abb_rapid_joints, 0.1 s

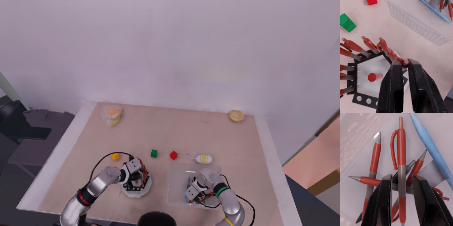R joints -92 -58 100 22 17 -23 71, 294 -157 37, -12 12 -99, 72 70 0, 22. L joints -81 82 -42 -13 -77 68 -33, 302 121 190, 37 -55 -75, -82 -57 1, 7. Camera -46 -31 991, 68 3 -73, 6 -100 1
T_ROB_R: MoveAbsJ [-92.1,-58.3,100.1,21.9,17.5,-23.0,71.1], vmax, fine, tool0;
T_ROB_R: g_MoveTo 22.2;
T_ROB_L: MoveAbsJ [-80.8,82.3,-41.7,-13.4,-76.8,68.3,-33.4], vmax, fine, tool0;
T_ROB_L: g_MoveTo 7.4;

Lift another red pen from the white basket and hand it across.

T_ROB_R: MoveAbsJ [-91.5,-57.7,100.4,22.0,16.4,-22.4,69.6], vmax, fine, tool0;
T_ROB_R: g_MoveTo 21.9;
T_ROB_L: MoveAbsJ [-80.1,82.5,-41.4,-13.7,-77.5,67.5,-32.9], vmax, fine, tool0;
T_ROB_L: g_MoveTo 0.0;
